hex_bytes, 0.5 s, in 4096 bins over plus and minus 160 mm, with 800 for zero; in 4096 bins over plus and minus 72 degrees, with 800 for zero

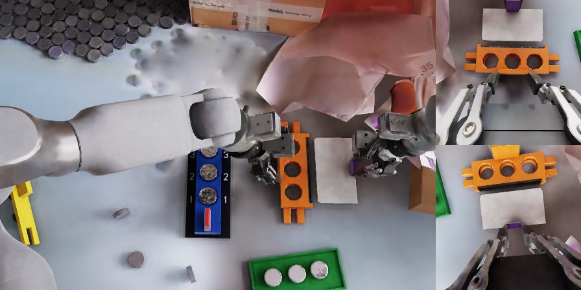R 299 970 301, -29 96 -1, 0 1 100, 30. L 135 969 303, 50 87 -1, -1 0 -100, 56. Camera 1002, 0 94 34, 100 0 0

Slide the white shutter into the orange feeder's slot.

8B57F68517E7815805B40803802802800800800D60
